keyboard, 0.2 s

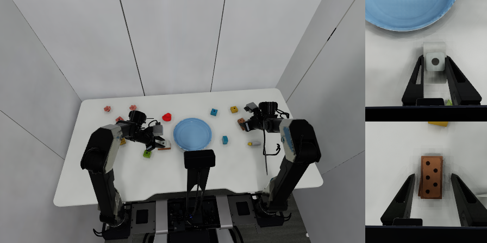R 316 846 567, -29 76 58, 90 0 44, 54. L -107 840 443, 71 70 7, 8 1 -100, 32. Camera 878, -1 83 56, 100 1 0

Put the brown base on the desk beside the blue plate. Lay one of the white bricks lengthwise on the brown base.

R> a1 f4 w2 L> f2 x14
